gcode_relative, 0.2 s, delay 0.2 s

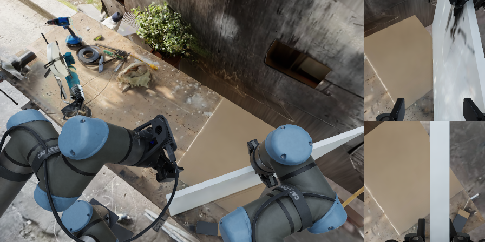R 413 -95 489, 22 0 -98, -61 -78 -14, 25. L 282 113 570, 44 -35 -83, -62 -78 0, 71. Camera 85 -30 1200, 42 26 -87, 53 -85 0

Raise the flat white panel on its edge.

T1 G91 G1 X12.5 Y16.1 Z0.2 A-1.6 B1.0 C0.0 S24.8
T2 G91 G1 X0.0 Y0.0 Z0.0 A0.0 B0.0 C0.0 S70.2
